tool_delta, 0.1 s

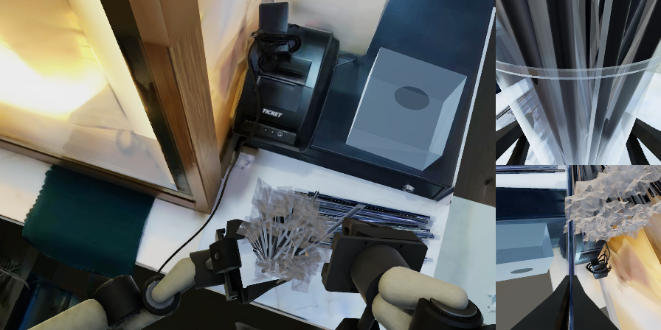R 124 705 154, -16 74 65, -97 -24 3, 2. L 52 933 160, 98 8 20, 20 0 -98, 75. Camera 984, 0 95 31, 100 0 0

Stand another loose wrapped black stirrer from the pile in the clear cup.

R516499521494497494498 L500500500500500500493
